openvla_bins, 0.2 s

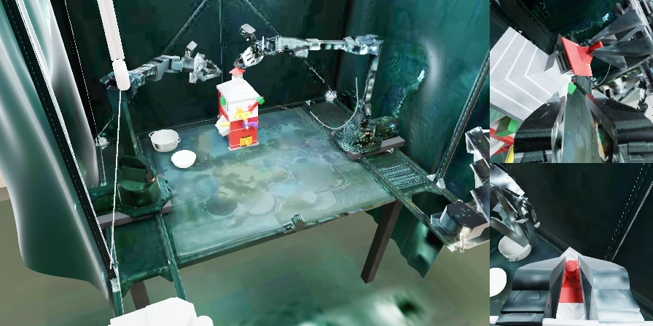R -31 -396 1426, -76 12 64, 49 -54 68, 9. L -110 -354 1420, 94 7 33, 34 -32 -89, 20. Camera 936, 0 -78 -62

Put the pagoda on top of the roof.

128 128 128 128 105 110 0 128 128 128 128 128 128 96
